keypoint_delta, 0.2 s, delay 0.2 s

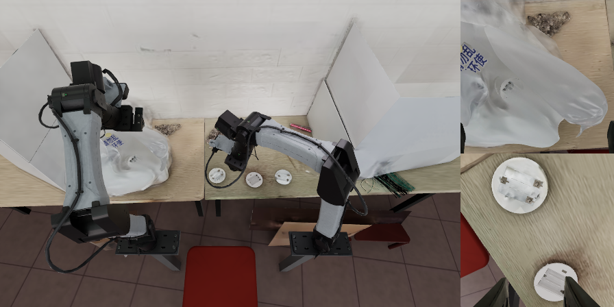R 38 737 427, -14 99 9, 42 -3 91, 39. L -300 561 460, 0 87 49, 100 -1 1, 98. Camera 867, 2 84 54, 100 -3 0

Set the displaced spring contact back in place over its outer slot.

R529463486472495539518496517 L500500500
